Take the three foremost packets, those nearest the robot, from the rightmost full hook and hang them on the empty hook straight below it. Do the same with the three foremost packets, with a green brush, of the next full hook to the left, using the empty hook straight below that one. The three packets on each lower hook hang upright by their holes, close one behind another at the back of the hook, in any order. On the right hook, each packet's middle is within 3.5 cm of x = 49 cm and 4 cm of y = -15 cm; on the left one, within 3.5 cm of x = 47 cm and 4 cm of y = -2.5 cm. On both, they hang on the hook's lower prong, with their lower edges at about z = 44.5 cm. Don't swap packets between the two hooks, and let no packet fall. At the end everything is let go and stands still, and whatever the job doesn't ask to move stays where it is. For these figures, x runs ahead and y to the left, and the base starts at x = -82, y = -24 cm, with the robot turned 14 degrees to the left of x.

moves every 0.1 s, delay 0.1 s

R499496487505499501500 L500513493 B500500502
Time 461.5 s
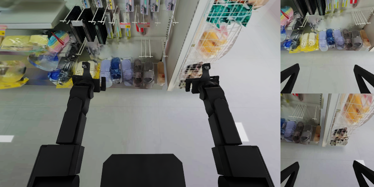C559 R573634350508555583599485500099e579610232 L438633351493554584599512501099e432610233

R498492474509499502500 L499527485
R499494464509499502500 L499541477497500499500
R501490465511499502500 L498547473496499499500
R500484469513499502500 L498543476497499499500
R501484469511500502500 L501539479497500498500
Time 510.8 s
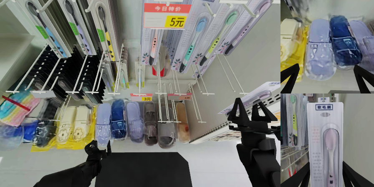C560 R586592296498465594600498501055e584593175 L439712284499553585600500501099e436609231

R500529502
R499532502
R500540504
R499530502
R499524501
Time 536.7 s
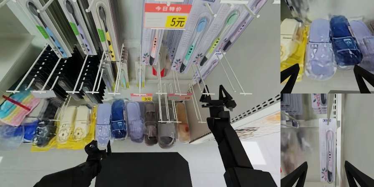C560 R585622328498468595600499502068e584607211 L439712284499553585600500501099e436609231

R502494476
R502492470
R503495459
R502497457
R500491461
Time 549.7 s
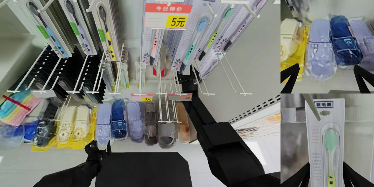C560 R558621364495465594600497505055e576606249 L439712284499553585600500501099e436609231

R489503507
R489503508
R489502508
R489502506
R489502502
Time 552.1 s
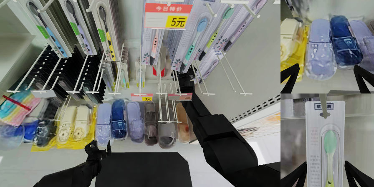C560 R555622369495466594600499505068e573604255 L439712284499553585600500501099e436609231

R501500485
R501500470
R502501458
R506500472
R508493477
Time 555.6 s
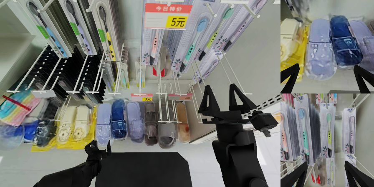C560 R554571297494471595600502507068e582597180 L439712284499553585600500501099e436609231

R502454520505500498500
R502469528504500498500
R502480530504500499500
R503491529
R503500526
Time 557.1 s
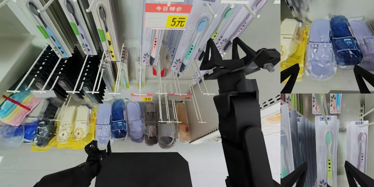C560 R554555322493466594600500508068e582608213 L439712284499553585600500501099e436609231

R501501502
R501500501
hold
R501499501
R501499501
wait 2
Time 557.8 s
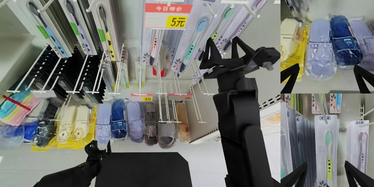C560 R554555322493466594600500508068e582608215 L439712284499553585600500501099e436609231

hold
R499500514
R498500528500499500500
R498499532
R498502527
R497504519
R496504514
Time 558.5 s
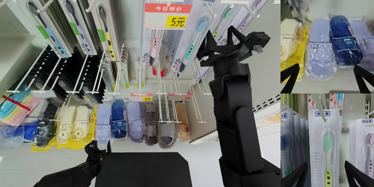C560 R554555334493466594600500508068e581608225 L439712284499553585600500501099e436609231

R497502508
R497502505
R498501502500499500478
R498500500500499500478
R498501500500500500488
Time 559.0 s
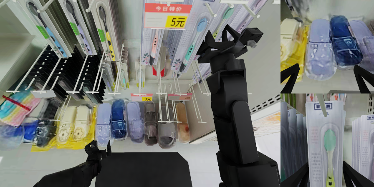C560 R553555337493467594600500508057e581608228 L439712284499553585600500501099e436609231

R499500499500500500492
R498500499500499500492
R499500499500500500492
R502498499
R505495498
R506495489
R507495480
R506496467
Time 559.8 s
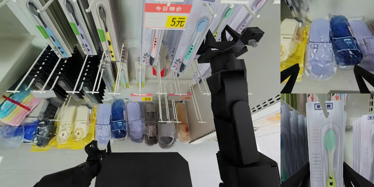C560 R553555335492467594600501509055e581608227 L439712284499553585600500501099e436609231

R506497461
R506495464
R506495464502501497490
R506495462502501497490
R506496463
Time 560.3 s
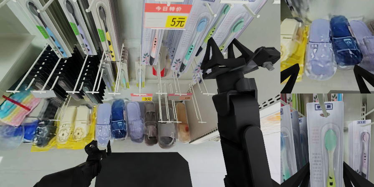C560 R553555320492467594599502510055e581608211 L439712284499553585600500501099e436609231

R505495463
R505495461
R505495462
R505501464
R504504464
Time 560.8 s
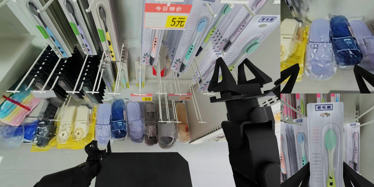C560 R553555303492466594600503510055e582603192 L439712284499553585600500501099e436609231

R504506476
R504516489
R504522496502499498490
R504535498497499497490
R504541501496499497490e504492488
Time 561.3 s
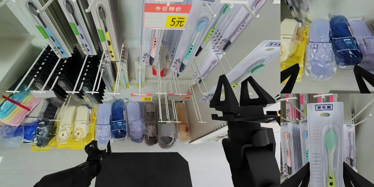C560 R554561294492463593600502509055e583597180 L439712284499553585600500501099e436609231

R504539503498499497490e502495494
R507544505497500498490
R506545504497500499490
R506545503497500499490
R505544503497500499490
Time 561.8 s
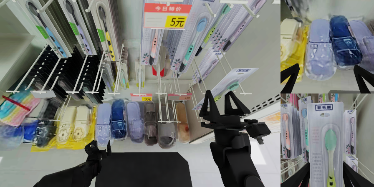C560 R555579295490464593599501511055e584596178 L439712284499553585600500501099e436609231

R504543504497499499490
R504543505
R504541506
R503542505
R503542504498499499490
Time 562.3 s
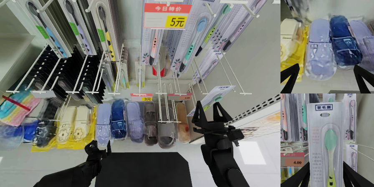C560 R556597297489465593599500512055e584597180 L439712284499553585600500501099e436609231

R503540504
R503527503
R503522503
R502518502
R502519503499499500490
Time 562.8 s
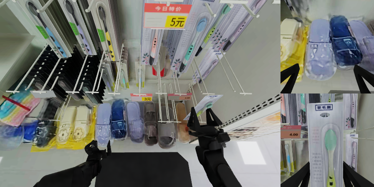C560 R556611298488466593599500513055e584599183 L439712284499553585600500501099e436609231

R501516502
R502513502
R502511502
R502509502
R501508501
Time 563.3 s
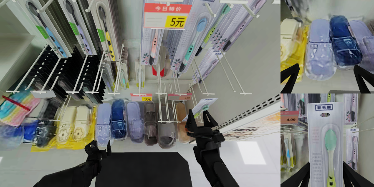C560 R557618298487466593599500514055e584600186 L439712284499553585600500501099e436609231

R501508501
R501508501
R501505502
R500502501
hold
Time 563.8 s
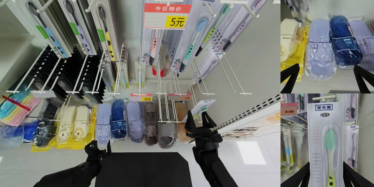C560 R557621299487467593599500514055e583601188 L439712284499553585600500501099e436609231

hold
R499500512
R497501523500502500490
R498500528
R498499524
R500502519
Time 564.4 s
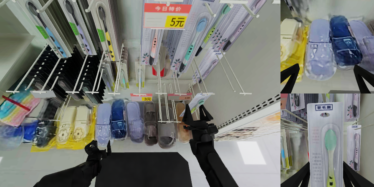C560 R556620308488466593599500512055e581604195 L439712284499553585600500501099e436609231

R501502518
R499501526
R499501534
R498500529
R499500529
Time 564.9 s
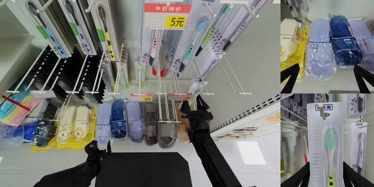C560 R556620321488466593599499512055e581607206 L439712284499553585600500501099e436609231

R499503531
R499502528
R499499530
R499503531
R499502528
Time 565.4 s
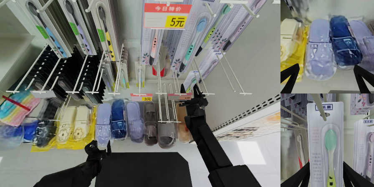C560 R555621333488466593599499512055e579609218 L439712284499553585600500501099e436609231

R500500530
R499503532
R499502528
R499499528
R500503524
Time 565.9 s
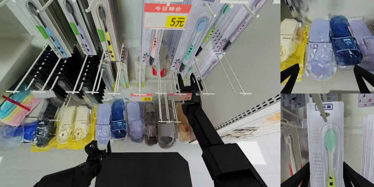C560 R555621348488466593599499512055e578609232 L439712284499553585600500501099e436609231

R500502525
R500500519
R499503514
R499504511
R499502511
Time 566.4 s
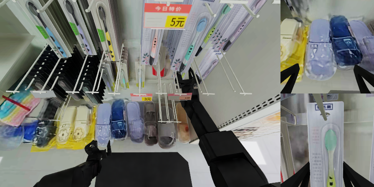C560 R554621357489467594599499512055e577607242 L439712284499553585600500501099e436609231

R499500510
R500501508
R500501508
R500501508
R499500508
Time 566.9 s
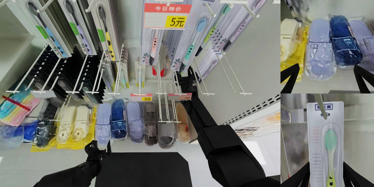C560 R554622361489467594599499512055e576606247 L439712284499553585600500501099e436609231

R499500505
R499500502
hold
hold
R500500500500500500515
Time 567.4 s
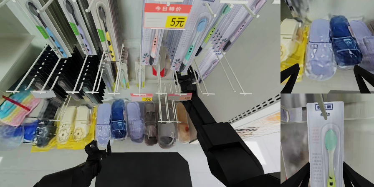C560 R554622363489467594599499512055e576606248 L439712284499553585600500501099e436609231

R500500500500500500515
R500500500500500500512
hold
hold
hold
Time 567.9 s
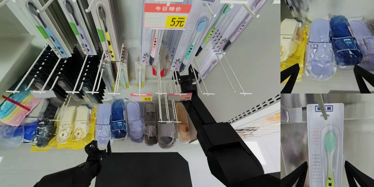C560 R554622363489467594599499512068e576606247 L439712284499553585600500501099e436609231

hold
R500501485
R501501470
R502501457
R505500471
R507494476
R509489473503501499500
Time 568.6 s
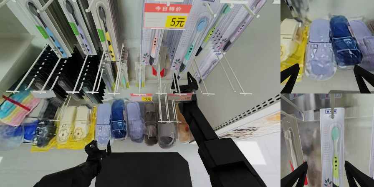C560 R552624350488468594599501513068e576609235 L439712284499553585600500501099e436609231

R509494461
R511502471
R513497475
R514490473502501497500
R513494461502501498500
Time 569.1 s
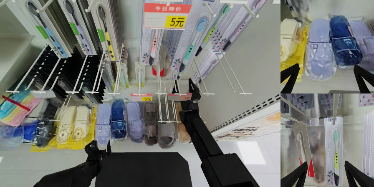C560 R551622338488466593599502514068e576610223 L439712284499553585600500501099e436609231

R512501471
R511497475
R512491472502501497500
R512494461501501497500
R511500472500501497500
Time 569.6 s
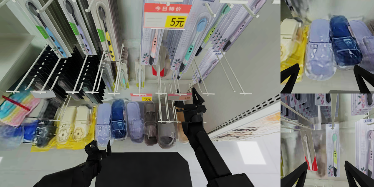C560 R552622323489466593599503513068e578608209 L439712284499553585600500501099e436609231

R510496475
R510490473502500497500
R510494461500500497500
R510492459500500497500
R510482465501500497500
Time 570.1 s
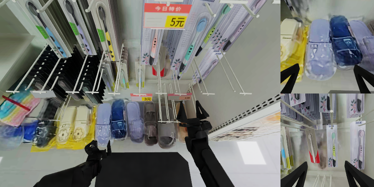C560 R553623307489468594599503513068e579605195 L439712284499553585600500501099e436609231

R509480477502500497500
R509470483502499497500
R509461485502498497500
R510443488503498497500
R509438493502498497500
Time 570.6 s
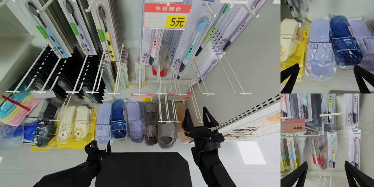C560 R554612297488469594599503514068e582599183 L439712284499553585600500501099e436609231

R507430497505498498500
R507429498505498498500
R506431497504498498500
R506431496504498498500
R505433498504498498500
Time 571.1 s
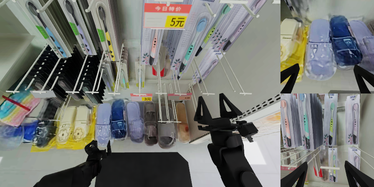C560 R555584297485469594599503517068e587595179 L439712284499553585600500501099e436609231

R504435499504497498500
R503443508504497498500
R503448516505498497500e509512532
R503461525505499498500e504517541
R503470529505500499500
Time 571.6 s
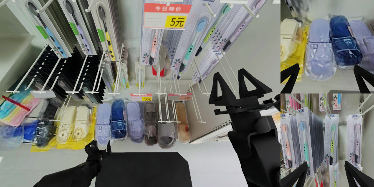C560 R556562302482469593598502520068e592597187 L439712284499553585600500501099e436609231

R502483521503501499500
R502494524
R501503529
R501501534
R502500521
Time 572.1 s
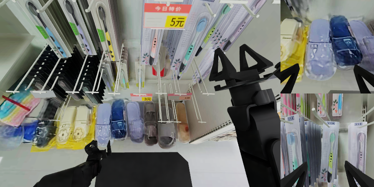C560 R556555315481465592598500520068e592603204 L439712284499553585600500501099e436609231

R501504516
R500503516
R500501518
R501500514
R501503511
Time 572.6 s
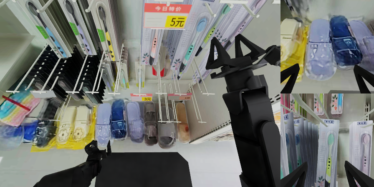C560 R556555323482465592598500519068e591604214 L439712284499553585600500501099e436609231

R501503510
R500501509
R500501509
R500501509
R501501507
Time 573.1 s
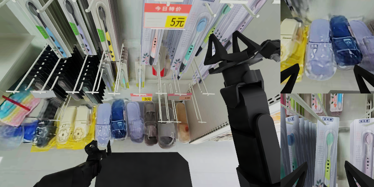C560 R556555328482466592598500519068e591605218 L439712284499553585600500501099e436609231

R501501504
hold
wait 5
R495500512
R491500524
R491499529
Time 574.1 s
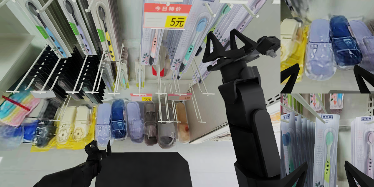C560 R556555332482466592598501519068e590605222 L439712284499553585600500501099e436609231

R495502526
R498504519
R498503515
R498501508
R499501505
